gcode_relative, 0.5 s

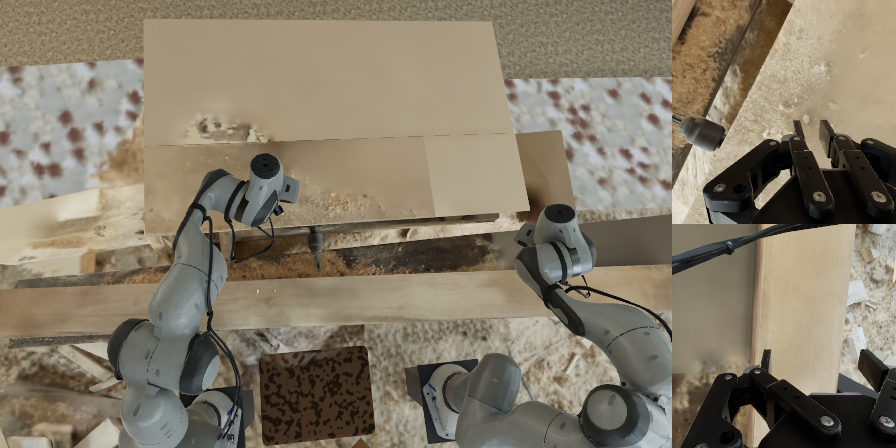R 315 -672 157, -36 -20 -91, -93 0 37, 85. L 624 138 191, 5 12 -99, 87 48 10, 22. Camera 222 -21 1489, 23 -3 -97, -11 -99 1

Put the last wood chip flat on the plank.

T1 G91 G1 X0.0 Y0.0 Z0.0 A0.0 B0.0 C0.0 S84.9
T2 G91 G1 X2.8 Y2.6 Z-21.3 A-0.7 B-0.5 C-1.0 S22.1
